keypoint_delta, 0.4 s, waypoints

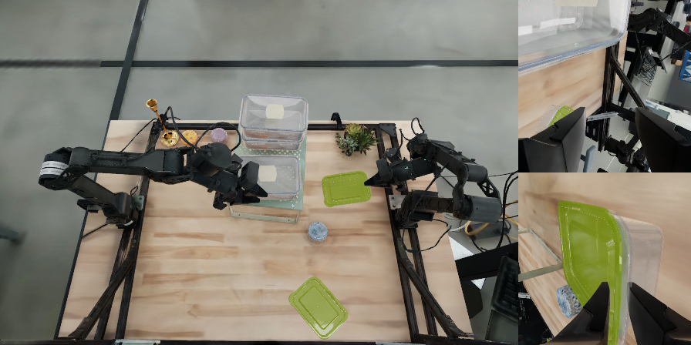R 356 959 402, -78 62 -6, 62 78 5, 12. L -5 772 285, 83 53 -17, 55 -83 8, 35. Camera 1037, -1 91 42, 100 1 0

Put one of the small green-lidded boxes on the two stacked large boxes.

R498490501485467499463453497 L568542424470538449458534495
